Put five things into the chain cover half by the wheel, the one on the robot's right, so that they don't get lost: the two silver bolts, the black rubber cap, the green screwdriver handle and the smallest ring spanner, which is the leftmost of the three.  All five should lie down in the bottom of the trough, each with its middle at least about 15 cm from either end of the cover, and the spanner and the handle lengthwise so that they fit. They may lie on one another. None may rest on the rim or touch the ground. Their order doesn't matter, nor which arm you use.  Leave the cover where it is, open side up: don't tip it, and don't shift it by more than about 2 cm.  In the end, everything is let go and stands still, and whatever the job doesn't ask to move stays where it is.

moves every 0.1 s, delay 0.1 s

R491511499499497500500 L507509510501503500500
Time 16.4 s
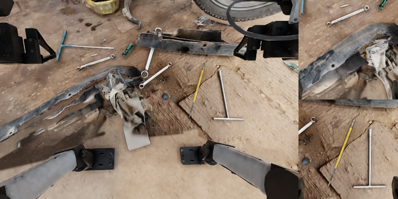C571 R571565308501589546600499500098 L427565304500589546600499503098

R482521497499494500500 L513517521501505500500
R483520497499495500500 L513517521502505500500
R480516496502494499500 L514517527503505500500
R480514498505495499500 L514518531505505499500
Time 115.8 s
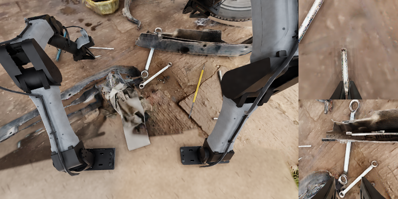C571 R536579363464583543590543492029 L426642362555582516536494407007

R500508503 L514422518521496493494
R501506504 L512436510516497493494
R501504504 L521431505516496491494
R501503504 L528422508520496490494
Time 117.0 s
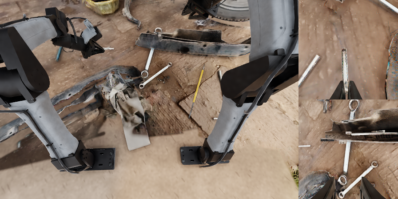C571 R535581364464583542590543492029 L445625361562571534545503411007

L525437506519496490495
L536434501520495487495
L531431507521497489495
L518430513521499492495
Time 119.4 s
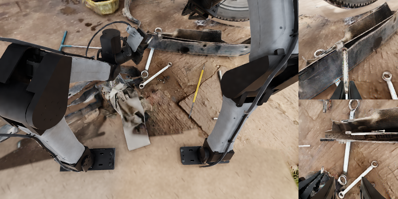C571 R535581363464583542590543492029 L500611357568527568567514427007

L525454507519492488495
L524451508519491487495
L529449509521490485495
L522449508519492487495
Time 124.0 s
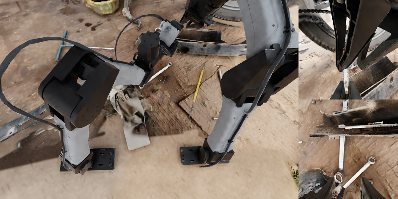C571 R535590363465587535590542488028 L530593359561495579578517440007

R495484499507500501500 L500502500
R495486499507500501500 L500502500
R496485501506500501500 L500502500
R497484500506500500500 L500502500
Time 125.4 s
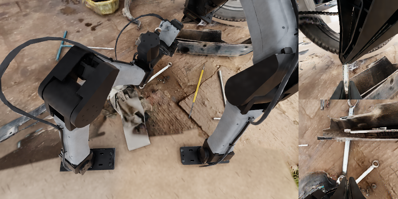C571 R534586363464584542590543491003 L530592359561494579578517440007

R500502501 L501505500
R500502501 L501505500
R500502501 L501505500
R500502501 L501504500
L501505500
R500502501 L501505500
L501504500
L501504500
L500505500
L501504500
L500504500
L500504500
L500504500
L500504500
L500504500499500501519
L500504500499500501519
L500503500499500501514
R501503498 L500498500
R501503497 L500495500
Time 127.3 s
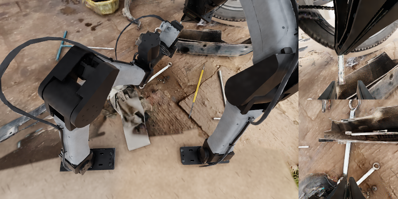C571 R533585363464583543590543492003 L530594359562498579578517440024

R501503497 L500495500
R501503497 L500495500
R501503497 L500495500
R501503497 L491504491
R501503497 L483512483
R500503497 L470513479501500499505
R500503497 L461501480502500498505
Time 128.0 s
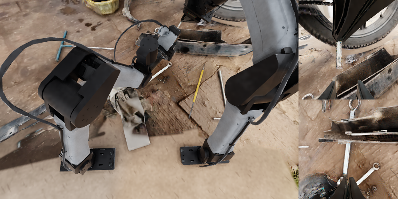C571 R533585363464583543590543492003 L527600356561500579578517440025

R500503498 L459482483505500496500
R503506502497505502497 L459463483508502494505
R505509506496510504497 L461453482510503493505
R506511509494513506497 L463454481510504494500
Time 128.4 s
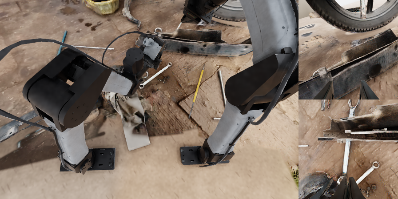C571 R533586363464583542590543491003 L513606352558505581580517442032

R507512512494516507497 L462461480508504495506
R509512516495518508497 L463466479506505496506
R510514518495520508497 L464469479505505496500
R511517521494521509497 L464469479505505497505
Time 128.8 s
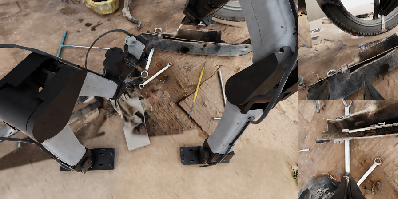C571 R535588363465584541586547478003 L499600349557501582581517443038

R511518523494522509497 L464471478505506497505
R510517523495520508497 L471474479504506497500
R511515524496522509497 L474477480504506497500
R511513525496524510497 L477479480503506497500
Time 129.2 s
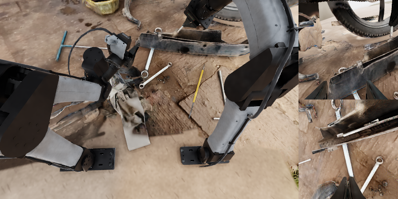C571 R538593366466585540576549458003 L484595346557499582581518444042

R513514527495526511497 L486482483503506497500
R514518528494527511497 L495483486503505497500
R514518529494528511497 L504486488502506497500
R513512529495528511497 L504487488502505497500
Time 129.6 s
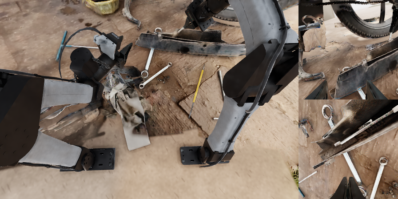C571 R541600370468587539560550438003 L480594344558498581580518443042

R513507528496529511497 L504487489502504497500
R513506527497529511497 L504487489502504497500
R514510526496529511497 L503488492502503497500
R514514527495529511497 L502491495502502498500
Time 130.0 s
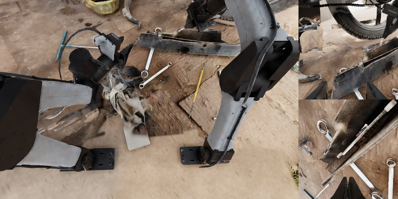C571 R544603374471587540539549422003 L480591342561496580579517441042

R514517528495529511497 L501497498
R514519526495529511497
R512524524494525510497
R510528524495521508497
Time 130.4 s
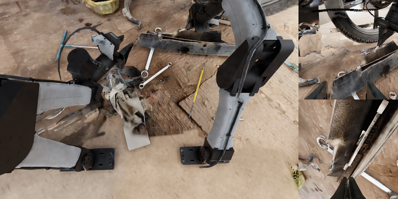C571 R546609378472588540517545412003 L481590342561495579578516440042

R508534523496515506497
R506537518495510504497
R505529517497507502497
R504523516499506502497
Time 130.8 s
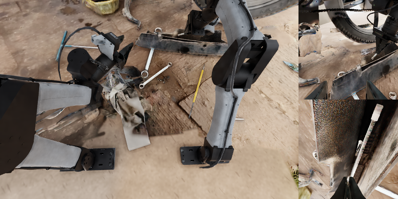C571 R548621382473589536505538408003 L481590342561495579578516440042

R504519512499505502497
R504517510499504501497
R504515510499504501497
R504515510499504501497
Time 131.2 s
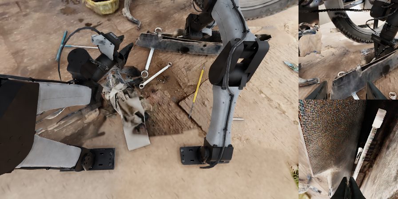C571 R548625384473590534504537407003 L481590342561495579578516440042

R504514508499504501497
R504514507498504501497
R503512506498504502497
R503514506498504502497
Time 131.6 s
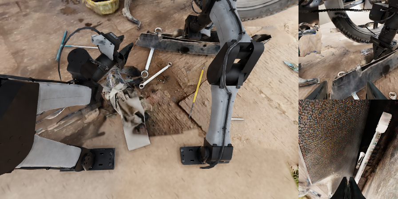C571 R548627385473590535504537407003 L481590342561495579578516440042

R504515503497505502497
R504515503497505502497
R504514503497504502497
R503513502497504501497
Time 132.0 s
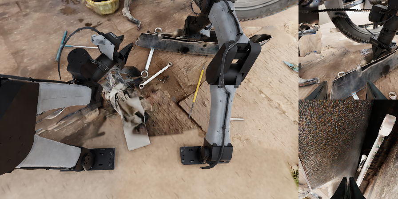C571 R548629386473590535503537407003 L481590342561495579578516440042

R503510502498504501497
R504507501498504501497
R504507501498504501514
R503507500497504501511
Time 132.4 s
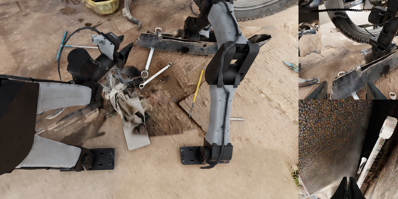C571 R548630386473590534503536407004 L481590342561495579578516440042

R503507501498503501508
R503506501
R502504499
R501502499
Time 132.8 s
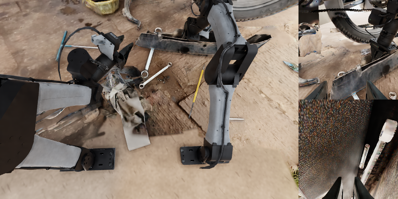C571 R549631387473590534500535406014 L481590342561495579578516440042

hold
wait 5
R500489498502499500500
R500478496504499499500
R500462493506499499500
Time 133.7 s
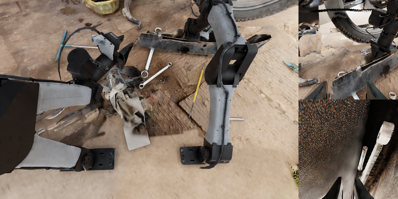C571 R549632386473591533499534406014 L481590342561495579578516440042

R500443493509499499500
R500437497511499499500
R500430495513496497500
R500430489513493496500
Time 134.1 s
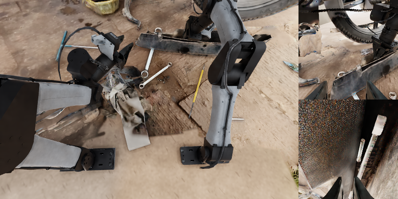C571 R549624385473589537499538407014 L481590342561495579578516440042

R500445489510493496500
R499453488509487492500
R499462488508481489500
R499464485507477486500
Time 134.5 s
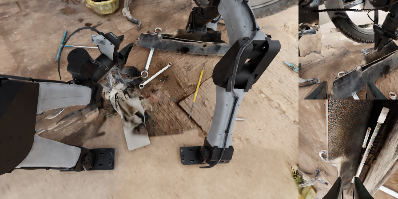C571 R549616382474589538509541409014 L481590342561495579578516440042

R499459485509474485500
R499459484509473485500
R498462482508472484500
R496460482509472484506
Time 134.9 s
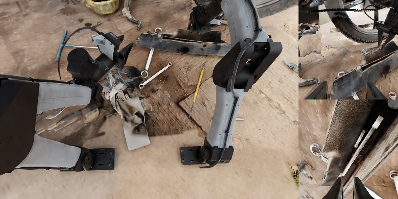C571 R550611378477591535533541415014 L481590342561495579578516440042

R495460484509471484506
R495459483509471484508
R496456483510471485505
R496464482508471484507
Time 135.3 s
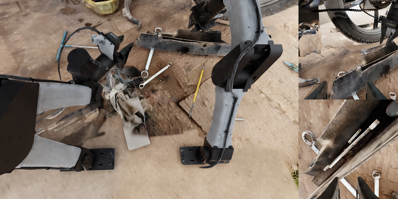C571 R550607375480592533555538426022 L481590342561495579578516440042

R497464480508471484505
R496458481509471484507
R496455481510471484505
R497454481510471484507
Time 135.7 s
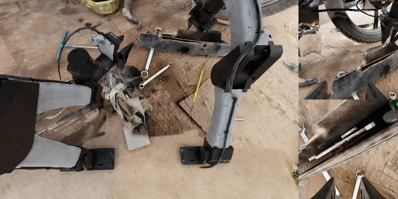C571 R549605371484594529576530442031 L481590342561495579578516440042

R497454480511471485505
R498459484510478489500
R498461485509480489505
R498465488509481490505
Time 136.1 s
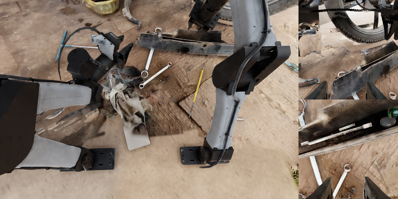C571 R549600367489595529590523462037 L481590342561495579578516440042

R497470488507481490500
R497471489507485492500
R497469488507486493500
R497468488508486493500
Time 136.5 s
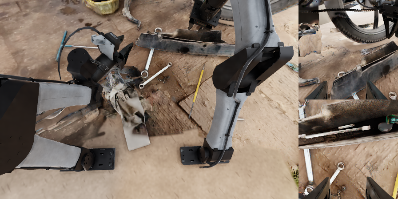C571 R549598365492595530596516476040 L481590342561495579578516440042

R497467487508485492500
R497468487508485492500
R497470490507488494500
R497474493506491496500
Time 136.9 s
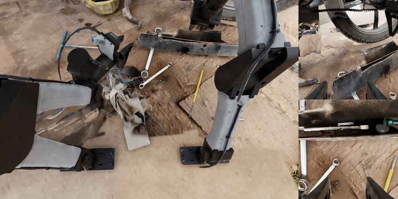C571 R549596363494595530598511486040 L481590342561495579578516440042

R498476495506494497500
R497476496507495498500
R497476496507496498500
R497476496506496499500
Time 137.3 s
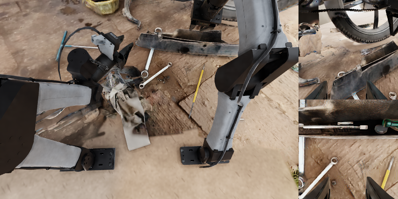C571 R549595362494595530599509489040 L481590342561495579578516440042

R497478496506497499500
R498483498505498499500
R499490499503499500500
R500498500
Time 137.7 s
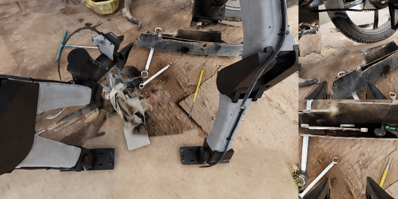C571 R548589361494594535599509493040 L481590342561495579578516440042

R501505502
R500506502
R500506502
R500506502
R500506502
R500505502
R500505502
R500504502
R499504502
R499504502
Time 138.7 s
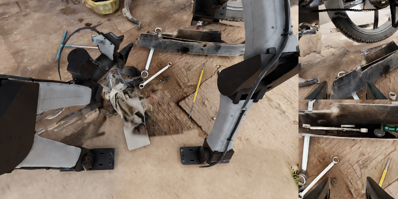C571 R548588361494594535599508493040 L481590342561495579578516440042

R499503502
R500504502
R499503502
R499503502
R499503502
R500503502
R500501502
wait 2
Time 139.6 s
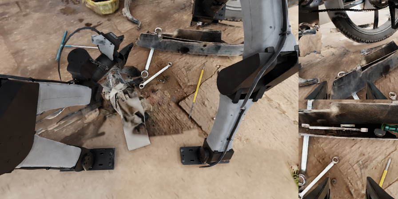C571 R548589361494594534599508493040 L481590342561495579578516440042

R500498500
R500497500
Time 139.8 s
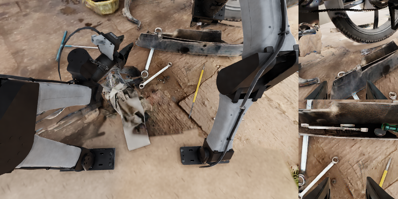C571 R548590361494594534599508493040 L481590342561495579578516440042

done
